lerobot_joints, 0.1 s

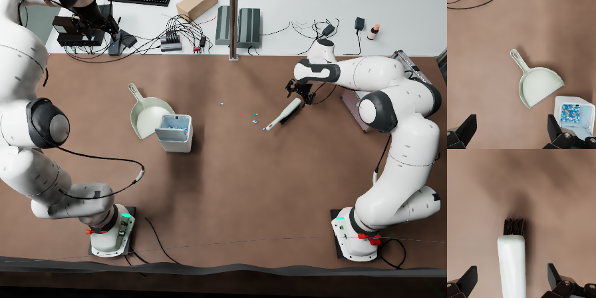R joints 10 34 5 -101 9 129 53, 599 -323 82, -15 13 -98, -68 -74 1, 90. L joints 5 5 -11 -83 4 90 -5, 589 501 494, 5 5 -100, -1 -100 -5, 90. Camera -215 9 1233, 43 3 -90, 2 -100 -2
{"right_j1.pos": 10.4, "right_j2.pos": 34.2, "right_j3.pos": 5.2, "right_j4.pos": -101.3, "right_j5.pos": 9.0, "right_j6.pos": 128.9, "right_j7.pos": 52.5, "right_grip.pos": 100, "left_j1.pos": 5.3, "left_j2.pos": 4.5, "left_j3.pos": -11.3, "left_j4.pos": -83.0, "left_j5.pos": 4.4, "left_j6.pos": 90.3, "left_j7.pos": -5.0, "left_grip.pos": 100}

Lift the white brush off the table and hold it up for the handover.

{"right_j1.pos": 10.5, "right_j2.pos": 35.0, "right_j3.pos": 5.3, "right_j4.pos": -101.4, "right_j5.pos": 9.1, "right_j6.pos": 129.9, "right_j7.pos": 52.3, "right_grip.pos": 100, "left_j1.pos": 5.3, "left_j2.pos": 4.5, "left_j3.pos": -11.3, "left_j4.pos": -83.0, "left_j5.pos": 4.4, "left_j6.pos": 90.3, "left_j7.pos": -5.0, "left_grip.pos": 100}
